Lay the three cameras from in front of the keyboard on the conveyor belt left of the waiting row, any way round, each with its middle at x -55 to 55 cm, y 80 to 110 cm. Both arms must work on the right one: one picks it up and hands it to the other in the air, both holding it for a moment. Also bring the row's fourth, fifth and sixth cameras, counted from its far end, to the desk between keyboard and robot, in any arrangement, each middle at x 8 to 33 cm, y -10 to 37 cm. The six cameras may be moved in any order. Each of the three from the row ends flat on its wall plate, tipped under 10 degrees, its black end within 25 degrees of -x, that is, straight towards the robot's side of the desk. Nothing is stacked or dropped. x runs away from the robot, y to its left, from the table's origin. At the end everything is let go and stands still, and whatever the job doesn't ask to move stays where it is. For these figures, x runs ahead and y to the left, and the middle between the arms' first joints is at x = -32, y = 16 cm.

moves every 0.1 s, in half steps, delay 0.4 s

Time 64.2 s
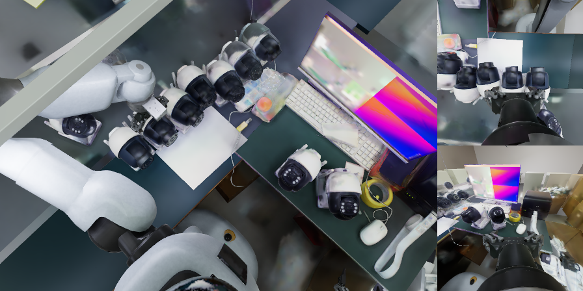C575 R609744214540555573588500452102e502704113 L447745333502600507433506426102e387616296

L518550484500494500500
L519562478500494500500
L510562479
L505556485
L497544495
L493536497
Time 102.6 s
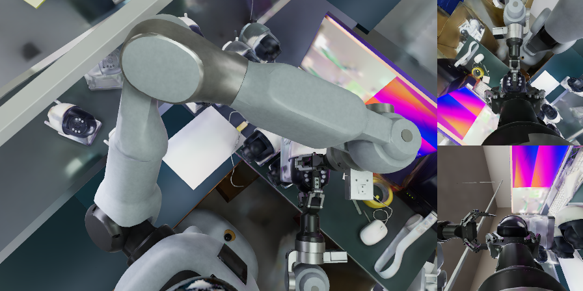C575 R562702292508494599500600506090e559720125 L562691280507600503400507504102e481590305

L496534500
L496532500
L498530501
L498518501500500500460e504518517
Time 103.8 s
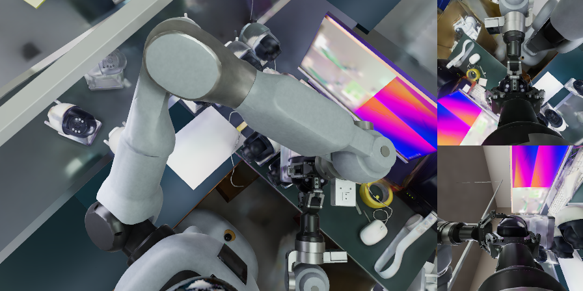C575 R562702292508494600500600506090e559720125 L561705279507600503400507505101e485595309

R500498500500498500514
R500498500500498500513
R502498499500500500511
R500506500
R502510499
R500508500
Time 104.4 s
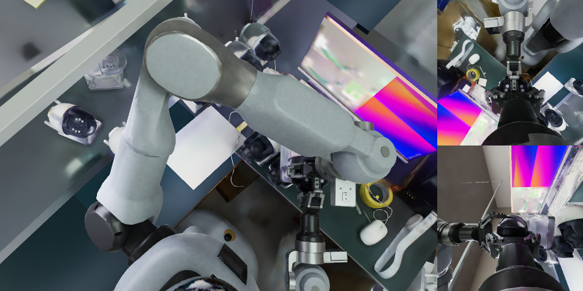C575 R562702292508494600500600506095e559720125 L561705279507600503400506505101e485595309

R500508500
R500508486
R499508469
R498512437
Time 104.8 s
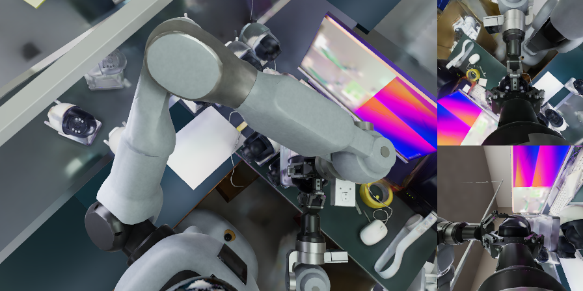C575 R562701292508493599500600507103e559719125 L561706279507600503400507505101e485596309

R497514414
R495518392
R495520377 Le498510511
R510530386e505332423 L490490511500498500490e485506514
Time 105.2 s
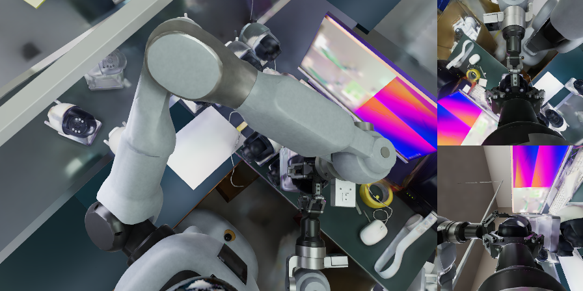C575 R561701287507493599500600507103e559714120 L561706278507600502400507505101e486596309

R526538400493498500500e494362449 L480482517500496500490
R552542414 L455478545501492502490
R563548424 L433482566503488501490
R571546429 L412490589504484502490
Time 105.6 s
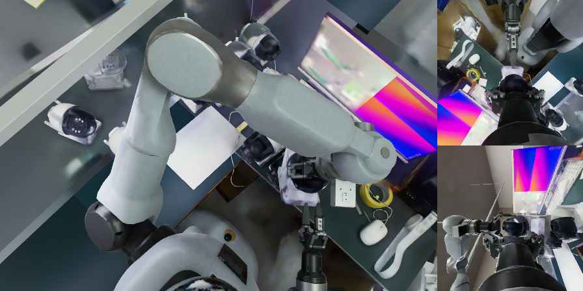C575 R561701266508491599500600509103e561688102 L561705279507600503400507505100e484596310

R575546428 L403496593504484502490
R575544428 L399500598504484502490
R575544428e471492492 L399500598504484502490e396500508
R573542429e477498493 L401502597504482502490e400500500
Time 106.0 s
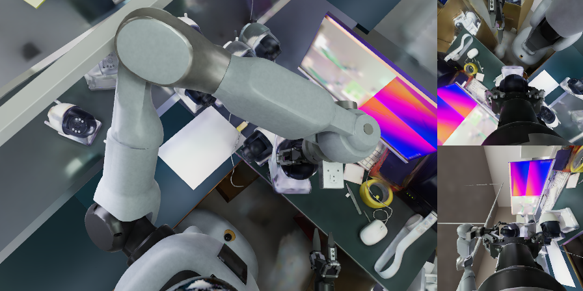C575 R570707249506493600499600508103e558668095 L552702289507600504400507498100e473595314

R572540430 L402502599504482502490
R555532448 L401502597504482502490
R538526464 L401500597504482502490
R519514481 L402500596504482502490e419512485
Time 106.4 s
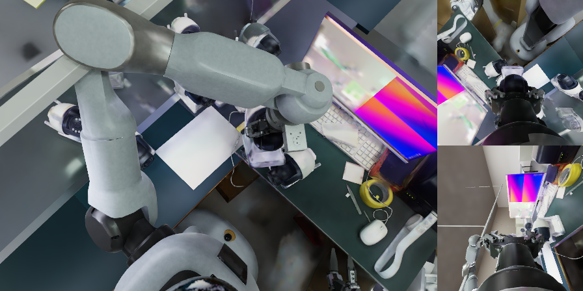C575 R583713236506493600499600507103e553664093 L533701309505600507401506487100e451596318

R509510492 L403500598504482502490e428508480
R502506499 L405498604504482502490
R502504499e517490504 L404500602504480502490
R502504499e518488503 L406498601503480501490e449512483
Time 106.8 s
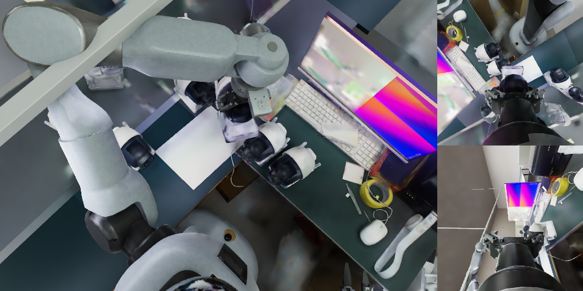C575 R592718227507493600500600507103e552664093 L513702329503600510403505474100e432600318

R501506497 L405498604504482500490e460502478
R503504498 L403496608506480501490
L402498606504480502490
L402502606504480502490
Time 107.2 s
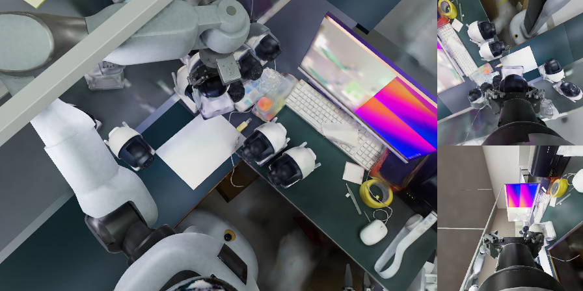C575 R592718227507494600500600506103e553663093 L494702349500599512407504463100e418604316

L403504608506480501490e500496496
L402510606506480501490e511488498
L398512608507480503490
L400528604505482504490
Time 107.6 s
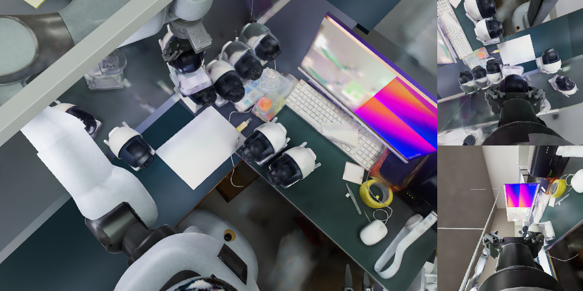C575 R593719226507494600500600506103e554662093 L476702369497599514412504452100e412606313

Re511492502 L401540601504484502490
Re511492502 L403550598504484502490e525528536
L405558596504484502490e533534541
L410570589503486505490
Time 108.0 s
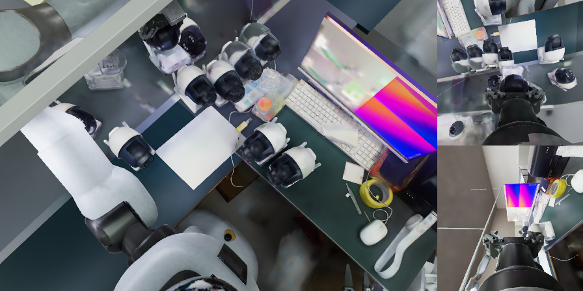C575 R593719226507494600500600506103e554662093 L457705390495599516419506442100e412608315

L415580586502486503490
L419588581502488503490
L419588581504488502490
L427578568504490502490
